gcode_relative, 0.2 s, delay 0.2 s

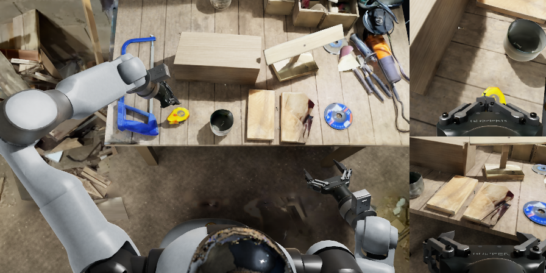R 306 -337 115, 78 22 -58, 28 -96 2, 102. L 539 133 83, 10 -42 -90, -97 -26 2, 2. Camera 67 42 1169, 30 0 -95, 0 -100 0

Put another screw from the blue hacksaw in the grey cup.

T2 G91 G1 X-17.9 Y-47.8 Z-0.3 A-0.6 B0.1 C2.4 S0.0
